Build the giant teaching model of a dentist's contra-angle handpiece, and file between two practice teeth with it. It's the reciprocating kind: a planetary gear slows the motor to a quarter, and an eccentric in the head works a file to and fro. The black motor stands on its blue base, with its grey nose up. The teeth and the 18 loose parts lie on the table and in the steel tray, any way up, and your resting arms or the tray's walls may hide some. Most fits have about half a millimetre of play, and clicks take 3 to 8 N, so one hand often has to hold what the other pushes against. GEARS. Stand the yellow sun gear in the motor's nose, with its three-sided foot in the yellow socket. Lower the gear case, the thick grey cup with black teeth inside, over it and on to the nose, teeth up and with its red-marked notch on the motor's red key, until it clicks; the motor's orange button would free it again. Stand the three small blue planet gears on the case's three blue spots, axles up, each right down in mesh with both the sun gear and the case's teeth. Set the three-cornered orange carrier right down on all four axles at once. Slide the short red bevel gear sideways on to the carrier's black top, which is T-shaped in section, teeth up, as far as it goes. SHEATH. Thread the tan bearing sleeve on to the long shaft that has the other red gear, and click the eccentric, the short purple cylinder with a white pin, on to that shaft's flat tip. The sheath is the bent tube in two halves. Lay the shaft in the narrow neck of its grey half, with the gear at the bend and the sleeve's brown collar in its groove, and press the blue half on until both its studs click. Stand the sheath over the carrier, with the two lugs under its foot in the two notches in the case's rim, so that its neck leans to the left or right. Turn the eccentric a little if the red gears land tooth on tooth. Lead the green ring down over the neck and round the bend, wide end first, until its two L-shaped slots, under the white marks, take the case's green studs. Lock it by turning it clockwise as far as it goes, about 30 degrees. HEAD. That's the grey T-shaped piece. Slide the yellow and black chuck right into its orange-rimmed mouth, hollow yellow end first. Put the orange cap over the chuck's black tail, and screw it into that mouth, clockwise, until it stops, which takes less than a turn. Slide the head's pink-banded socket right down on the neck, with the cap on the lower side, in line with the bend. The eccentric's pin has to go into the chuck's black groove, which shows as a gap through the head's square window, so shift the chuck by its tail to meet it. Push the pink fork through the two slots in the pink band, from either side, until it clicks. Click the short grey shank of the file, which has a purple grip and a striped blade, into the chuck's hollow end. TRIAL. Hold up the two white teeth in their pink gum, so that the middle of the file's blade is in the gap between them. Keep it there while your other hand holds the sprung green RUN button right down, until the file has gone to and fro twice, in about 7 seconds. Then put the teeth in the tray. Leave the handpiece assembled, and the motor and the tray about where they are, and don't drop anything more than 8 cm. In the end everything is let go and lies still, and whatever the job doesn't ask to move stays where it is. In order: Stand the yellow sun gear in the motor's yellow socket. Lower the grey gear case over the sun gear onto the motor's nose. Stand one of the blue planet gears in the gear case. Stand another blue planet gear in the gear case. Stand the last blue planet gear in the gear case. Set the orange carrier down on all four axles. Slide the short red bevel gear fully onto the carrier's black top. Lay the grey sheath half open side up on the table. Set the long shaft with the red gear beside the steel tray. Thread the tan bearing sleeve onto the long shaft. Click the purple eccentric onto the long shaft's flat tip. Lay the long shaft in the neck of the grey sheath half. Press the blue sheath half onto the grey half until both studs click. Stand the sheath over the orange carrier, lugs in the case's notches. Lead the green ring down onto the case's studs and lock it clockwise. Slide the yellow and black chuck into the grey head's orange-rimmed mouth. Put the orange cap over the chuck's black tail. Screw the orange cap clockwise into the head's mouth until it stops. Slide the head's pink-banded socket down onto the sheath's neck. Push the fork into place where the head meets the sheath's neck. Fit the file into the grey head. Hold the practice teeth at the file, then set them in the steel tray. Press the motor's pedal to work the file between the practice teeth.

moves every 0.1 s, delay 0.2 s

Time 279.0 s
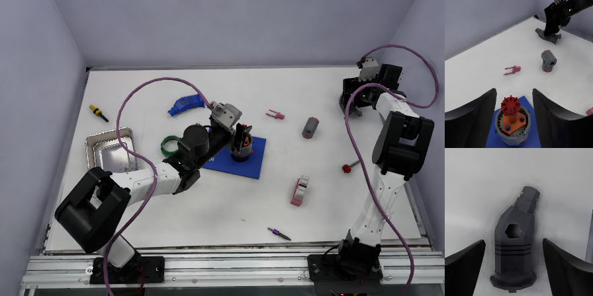C560 R618736438484566574598500522073 L518689379568500573573500432046

R498516498
R497517497
R497514497
R497510498
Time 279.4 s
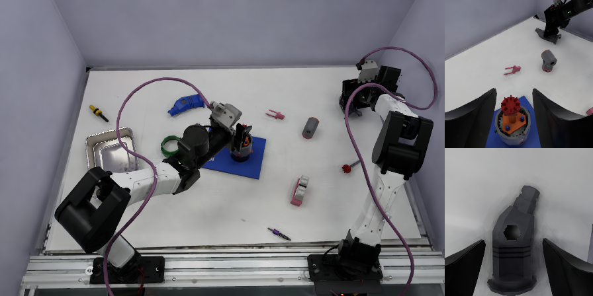C560 R618739438484565574598499522073 L518689379568500573573500432046

R497506498
R498505498
R497506498
R497506498
